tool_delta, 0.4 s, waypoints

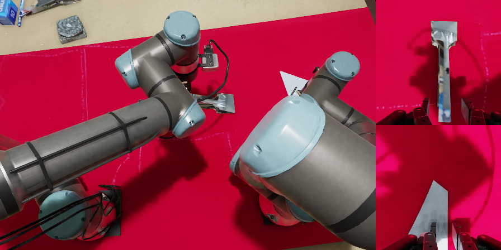R 378 923 342, 0 100 0, -98 0 -21, 26. L -15 801 364, 0 100 0, 7 0 -100, 51. Camera 945, -1 95 30, 100 1 0

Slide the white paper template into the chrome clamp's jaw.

R499499509500500500500 L500500500500500500499
